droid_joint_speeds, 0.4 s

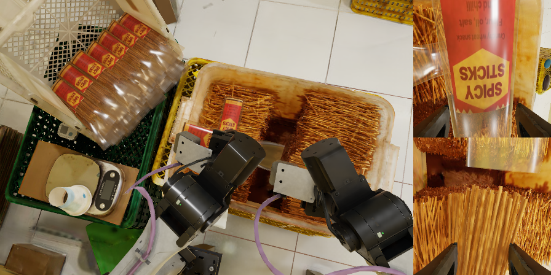R joints 42 88 107 -86 5 -53, 243 -29 316, 36 20 -91, 93 3 37, 41. L joints -30 70 86 -74 -20 -110, 266 142 312, 61 4 -79, 79 -9 60, 53. Camera 114 68 1038, 21 16 -96, 24 -97 -11

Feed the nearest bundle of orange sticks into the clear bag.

[0.00, 0.15, 0.18, -0.11, 0.00, -0.09, 0.66, 0.00, -0.01, 0.00, 0.01, 0.00, -0.01, 0.53]
